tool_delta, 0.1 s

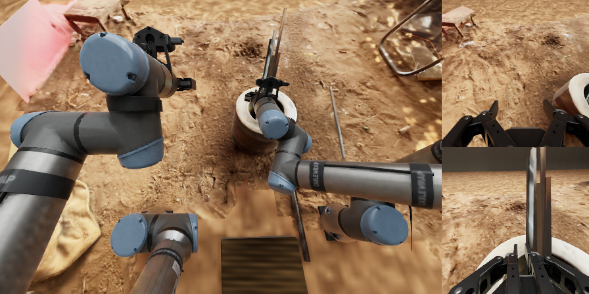R 172 519 496, 6 49 87, 100 0 -7, 18. L -147 377 380, -2 76 65, 100 1 3, 87. Camera 749, 1 91 40, 100 -1 0

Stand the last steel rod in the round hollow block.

R507504490500499500501 L500500500500500500501
